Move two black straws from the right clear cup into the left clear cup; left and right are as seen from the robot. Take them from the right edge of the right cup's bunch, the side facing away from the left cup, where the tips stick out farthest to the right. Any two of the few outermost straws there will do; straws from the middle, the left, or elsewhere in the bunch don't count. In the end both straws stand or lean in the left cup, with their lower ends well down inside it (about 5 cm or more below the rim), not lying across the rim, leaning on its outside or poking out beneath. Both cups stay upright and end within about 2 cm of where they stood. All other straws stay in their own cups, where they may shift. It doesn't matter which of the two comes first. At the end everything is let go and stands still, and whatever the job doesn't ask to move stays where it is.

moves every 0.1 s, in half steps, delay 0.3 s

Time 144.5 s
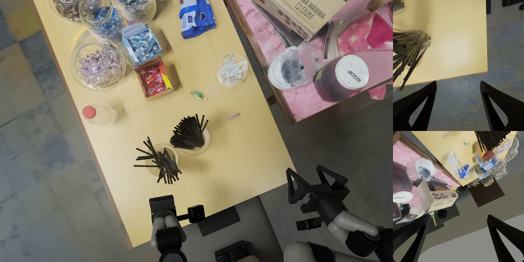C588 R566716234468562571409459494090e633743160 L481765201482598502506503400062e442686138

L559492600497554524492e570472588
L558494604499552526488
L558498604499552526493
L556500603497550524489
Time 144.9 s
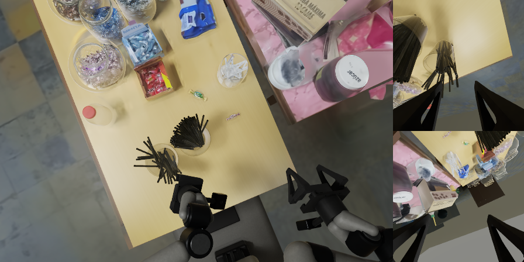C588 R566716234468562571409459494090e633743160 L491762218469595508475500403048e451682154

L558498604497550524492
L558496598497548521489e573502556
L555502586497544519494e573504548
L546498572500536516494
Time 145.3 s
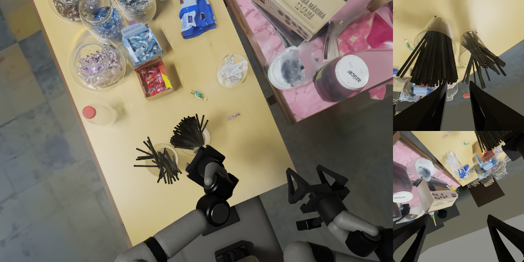C588 R566716234468562571409459494090e633743160 L502762243457587523439490421030e465682171

L539498558501530514500
L530498539501522508500
L524498524500514503500
L515498510500506500500
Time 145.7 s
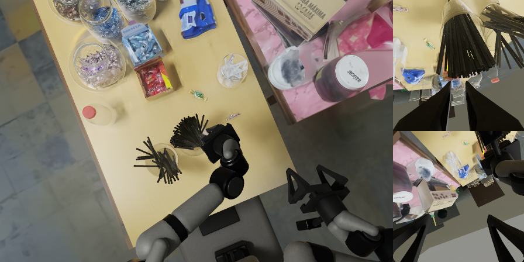C588 R566716234468562571409459494090e633743160 L508762257452582531425481437021e475683178

L509498505
L509498502
L507498501
L507498501
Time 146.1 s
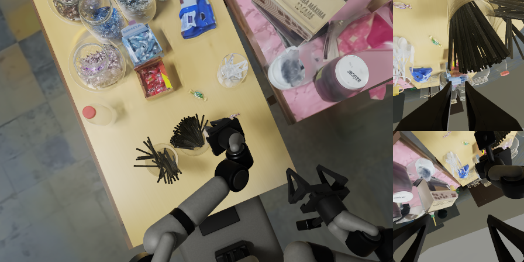C588 R566716234468562571409459494090e633743160 L511762261452581535421478442020e479684181

L507498501
L507498501
L504500501
hold
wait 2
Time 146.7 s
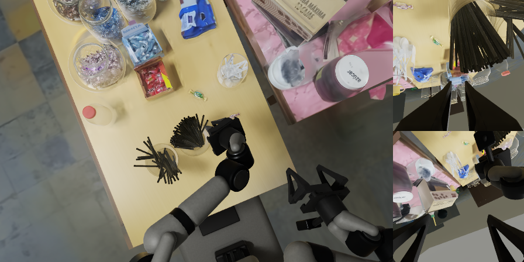C588 R566716234468562571409459494090e633743160 L512762262453581535421478443020e479685181

hold
L500506503
L502514504
L503536508
L502552513
L492558512
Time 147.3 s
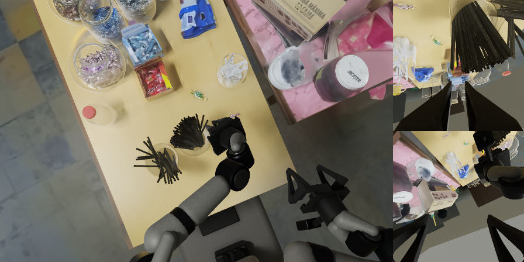C588 R566716234468562571409459494090e633743160 L512762262453581535421479443020e479685181

L484552512
L480542514
L478540510
L483530507
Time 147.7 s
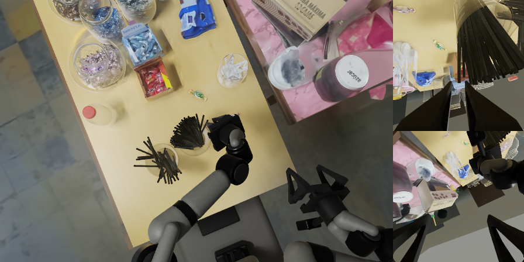C588 R566716234468562571409459494090e633743160 L512771265453581536420479444020e481691184

L486526504
L490518502
L493514499
L496508499
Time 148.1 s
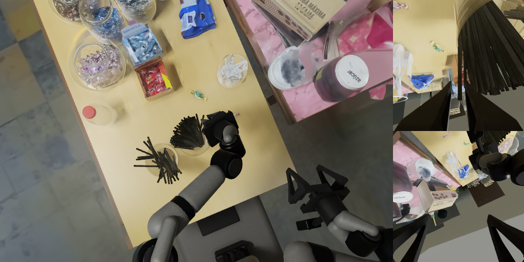C588 R566716234468562571409459494090e633743160 L508777268453581536421479443020e481695186

L496506499
L494504498499502502480
L495504496499502502480
L494502498499500502494
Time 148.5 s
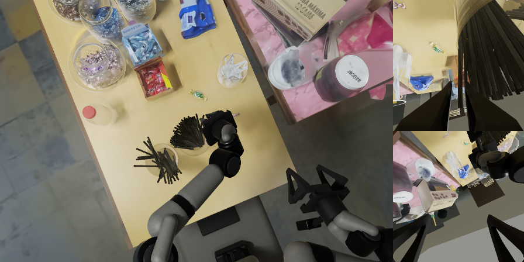C588 R566716234468562571409459494090e633743160 L508779268454581536420479443020e481696186

L494504498
L495504496
L495504496
L497502497
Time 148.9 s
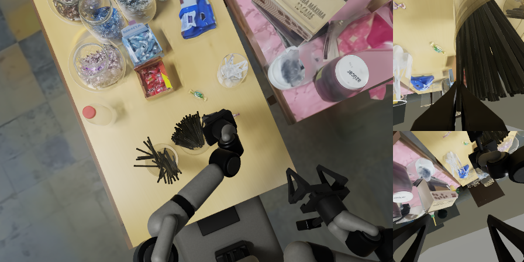C588 R566716234468562571409459494090e633743160 L508779268454581536420479444004e481696186

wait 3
L500494500
L499486502
L499460507503496497497
L502438513505494497497
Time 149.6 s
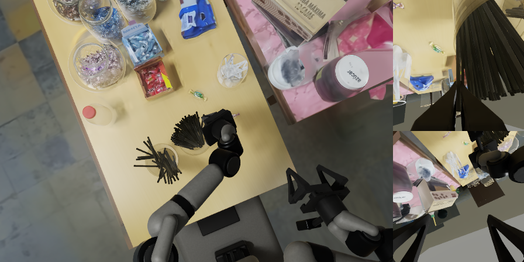C588 R566716234468562571409459494090e633743160 L508779268453581536420478444004e481695186

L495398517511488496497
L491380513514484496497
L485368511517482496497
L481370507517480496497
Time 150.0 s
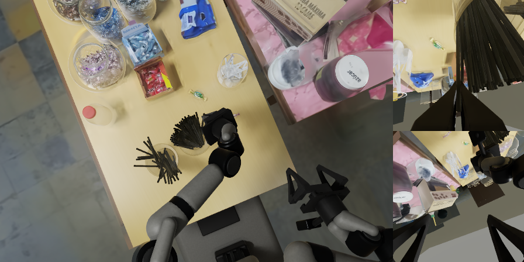C588 R566716234468562571409459494090e633743160 L508772269454581536421480443004e480692184

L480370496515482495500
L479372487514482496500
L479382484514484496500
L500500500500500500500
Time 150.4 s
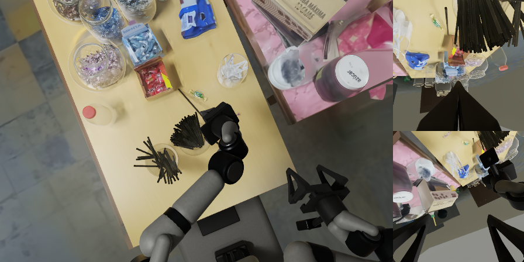C588 R566716234468562571409459494090e633743160 L506750269452579538427488433000e478682179

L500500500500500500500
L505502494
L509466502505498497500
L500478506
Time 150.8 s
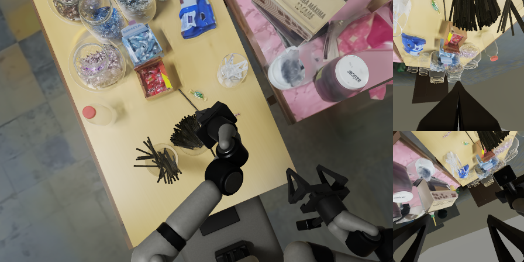C588 R566716234468562571409459494090e633743160 L502737268451578538431491428000e476675174

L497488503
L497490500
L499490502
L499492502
